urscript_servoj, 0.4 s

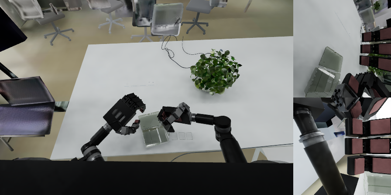R joints 113 -98 -74 -50 59 69 -14, 414 -61 244, -3 87 48, -16 47 -87, 0, tips -16 94 158, -23 82 114, -25 101 90, -23 122 68. L joints 64 79 153 69 145 -37 14, 481 64 233, -9 -96 -26, -99 11 -6, 59, tips -23 -98 157, -25 -154 167, -28 -180 147, -27 -199 118. Torso joints 28. Base. Camera 110 -2 948, 57 3 -82, 2 -100 -2
servoj([1.9644, -1.7107, -1.2955, -0.8692, 1.0255, 1.2070, -0.2367]) # right
rq_move(255) # right
set_thumb([-0.016, 0.094, 0.158]) # right
set_index([-0.023, 0.082, 0.114]) # right
set_middle([-0.025, 0.101, 0.090]) # right
set_ring([-0.023, 0.122, 0.068]) # right
servoj([1.1104, 1.3784, 2.6711, 1.2048, 2.5294, -0.6482, 0.2504]) # left
rq_move(132) # left
set_thumb([-0.023, -0.098, 0.157]) # left
set_index([-0.025, -0.154, 0.167]) # left
set_middle([-0.028, -0.180, 0.147]) # left
set_ring([-0.027, -0.199, 0.118]) # left
set_torso([0.028])
set_base([0.000, 0.000, 0.0000])

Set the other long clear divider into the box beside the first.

servoj([1.8753, -1.7422, -1.3507, -1.0528, 0.9568, 1.0770, -0.2856]) # right
set_thumb([-0.016, 0.094, 0.159]) # right
set_index([-0.022, 0.083, 0.114]) # right
servoj([1.1902, 1.4422, 2.5326, 1.1678, 2.4958, -0.6028, 0.2205]) # left
rq_move(133) # left
set_thumb([-0.022, -0.099, 0.156]) # left
set_index([-0.026, -0.153, 0.167]) # left
set_base([0.000, 0.000, -0.0001])
